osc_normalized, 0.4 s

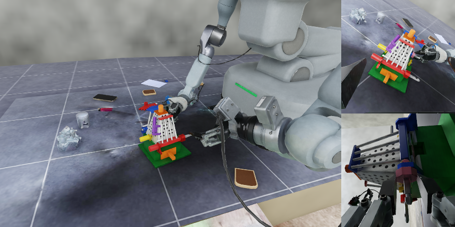R 395 -48 90, 62 78 -1, 0 -1 -100, 28. L 395 264 273, 37 -89 -27, -79 -45 41, 101. Camera 642 747 584, -28 -83 -48, -95 31 0

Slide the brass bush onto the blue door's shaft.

[0.005, 0.005, 0.004, 0.004, -0.006, 0.002, 0.15, 0.000, 0.000, 0.000, 0.000, 0.000, 0.000, -1.00]
